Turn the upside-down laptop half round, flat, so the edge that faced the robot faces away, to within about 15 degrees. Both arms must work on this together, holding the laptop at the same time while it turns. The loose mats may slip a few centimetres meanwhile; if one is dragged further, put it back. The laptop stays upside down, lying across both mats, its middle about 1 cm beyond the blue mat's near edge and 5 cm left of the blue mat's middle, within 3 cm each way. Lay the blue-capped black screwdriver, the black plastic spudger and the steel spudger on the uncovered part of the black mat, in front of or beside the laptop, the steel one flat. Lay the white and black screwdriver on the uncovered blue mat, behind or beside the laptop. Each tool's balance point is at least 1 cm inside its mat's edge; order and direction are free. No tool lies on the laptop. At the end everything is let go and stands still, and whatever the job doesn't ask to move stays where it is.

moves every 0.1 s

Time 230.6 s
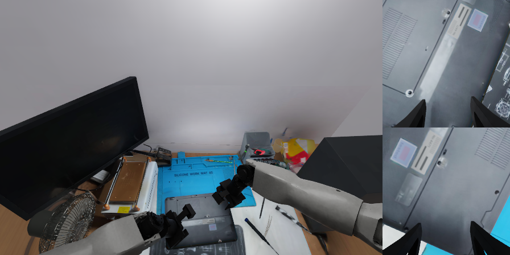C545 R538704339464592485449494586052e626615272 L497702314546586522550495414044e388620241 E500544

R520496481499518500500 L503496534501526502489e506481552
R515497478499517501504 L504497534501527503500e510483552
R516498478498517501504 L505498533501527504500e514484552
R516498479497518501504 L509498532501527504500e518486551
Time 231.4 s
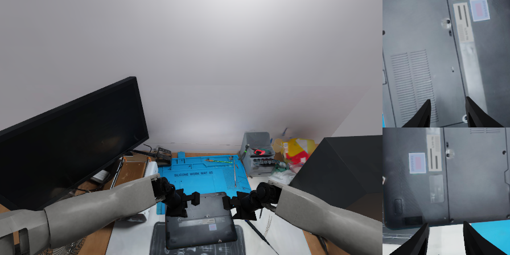C545 R545700327457590505499494600038e641616251 L499704331544589493491497400037e399612271 E500544

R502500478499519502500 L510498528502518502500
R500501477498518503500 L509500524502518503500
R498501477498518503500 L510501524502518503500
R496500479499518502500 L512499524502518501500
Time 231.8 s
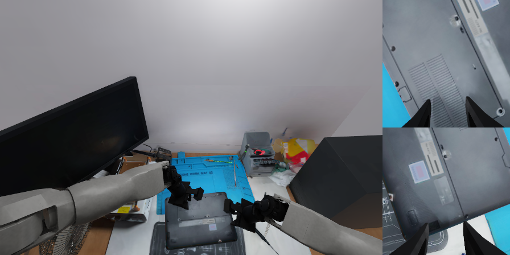C545 R544700322456588518527494596038e642620239 L501706339538591484466497406037e408609282 E500544

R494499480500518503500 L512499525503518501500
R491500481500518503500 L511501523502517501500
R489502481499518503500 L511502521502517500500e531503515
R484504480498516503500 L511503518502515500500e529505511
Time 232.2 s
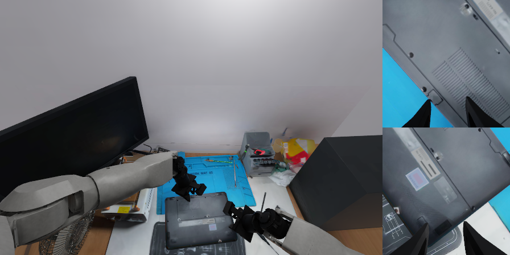C545 R543699318461587531551492585038e640625227 L504707348532592478443500418037e419609289 E500544

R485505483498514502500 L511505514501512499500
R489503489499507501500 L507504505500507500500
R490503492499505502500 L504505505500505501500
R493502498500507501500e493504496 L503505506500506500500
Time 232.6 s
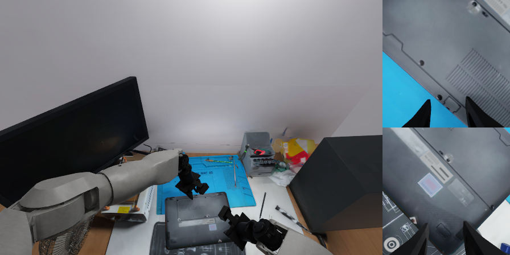C545 R539701315464586536562493578038e635631221 L507709350531592474434500425037e426610292 E500544

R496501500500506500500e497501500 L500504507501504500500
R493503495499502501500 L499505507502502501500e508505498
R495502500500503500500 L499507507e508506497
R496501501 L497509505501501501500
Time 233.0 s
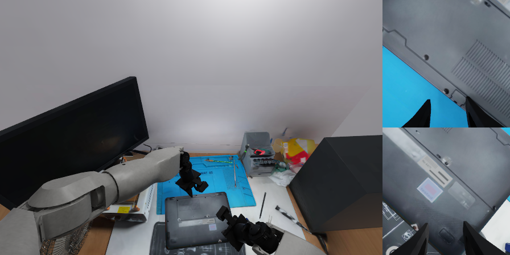C545 R537702314466586538566493575038e633632220 L507709353529592473431501428038e429611292 E500544

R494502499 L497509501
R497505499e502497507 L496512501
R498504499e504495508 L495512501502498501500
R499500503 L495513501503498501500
